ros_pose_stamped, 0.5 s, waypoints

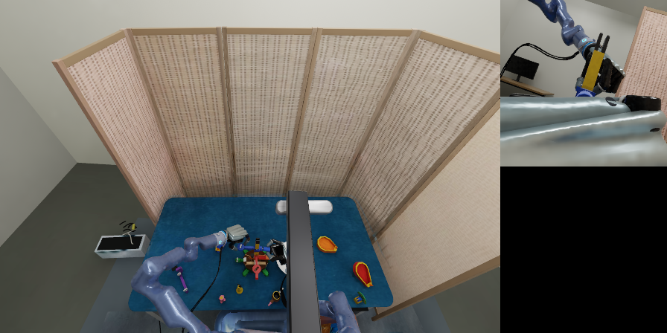R 424 4 192, -11 91 39, 94 -3 33, 21, tips -33 85 129, -31 129 131, -28 83 92, -42 84 79, -72 97 93. L 420 149 218, -41 -21 -89, 65 -75 -12, 36, tips 18 78 125, 15 137 127, 15 85 84, 29 85 71, 58 99 87. Camera -56 73 1302, 70 4 -72, 5 -100 0
right_pose: {position: {x: 0.4238, y: 0.0041, z: 0.1919}, orientation: {x: -0.284, y: -0.473, z: -0.658, w: 0.513}}
right_gripper: {position: 0.0208}
right_thumb: {thumb_x: -0.0329, thumb_y: 0.0853, thumb_z: 0.1289}
right_index: {index_x: -0.0307, index_y: 0.1292, index_z: 0.1306}
right_middle: {middle_x: -0.0278, middle_y: 0.0834, middle_z: 0.0920}
right_ring: {ring_x: -0.0419, ring_y: 0.0841, ring_z: 0.0786}
right_little: {little_x: -0.0716, little_y: 0.0975, little_z: 0.0926}
left_pose: {position: {x: 0.4202, y: 0.1495, z: 0.2184}, orientation: {x: 0.906, y: 0.351, z: -0.234, w: 0.024}}
left_gripper: {position: 0.0365}
left_thumb: {thumb_x: 0.0179, thumb_y: 0.0785, thumb_z: 0.1249}
left_index: {index_x: 0.0151, index_y: 0.1368, index_z: 0.1274}
left_middle: {middle_x: 0.0149, middle_y: 0.0848, middle_z: 0.0843}
left_ring: {ring_x: 0.0292, ring_y: 0.0850, ring_z: 0.0711}
left_little: {little_x: 0.0578, little_y: 0.0988, little_z: 0.0873}

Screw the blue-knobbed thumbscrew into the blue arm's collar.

right_pose: {position: {x: 0.4256, y: 0.0042, z: 0.1945}, orientation: {x: -0.298, y: -0.509, z: -0.625, w: 0.511}}
right_gripper: {position: 0.0000}
right_thumb: {thumb_x: -0.0329, thumb_y: 0.0852, thumb_z: 0.1290}
left_pose: {position: {x: 0.4202, y: 0.1496, z: 0.2182}, orientation: {x: 0.906, y: 0.352, z: -0.233, w: 0.024}}
left_gripper: {position: 0.0000}
left_thumb: {thumb_x: 0.0179, thumb_y: 0.0783, thumb_z: 0.1249}
left_index: {index_x: 0.0151, index_y: 0.1365, index_z: 0.1273}
left_little: {little_x: 0.0578, little_y: 0.0987, little_z: 0.0872}
